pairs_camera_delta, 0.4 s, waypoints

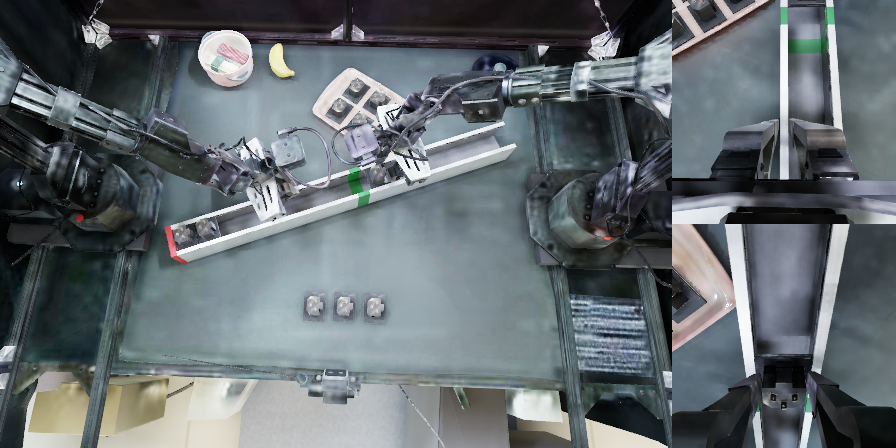R 91 -104 799, -28 38 88, 34 90 -28, 31. L -83 -69 811, 54 7 84, 32 90 -28, 8. Camera 813, -1 -30 -96

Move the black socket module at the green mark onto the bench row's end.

R: position x=+157 y=-50 z=+14 rotation rx=-0.1 ry=+0.2 rz=+0.9 grip=-7 | L: position x=+0 y=+0 z=+0 rotation rx=+0.0 ry=+0.0 rz=+0.0 grip=-8
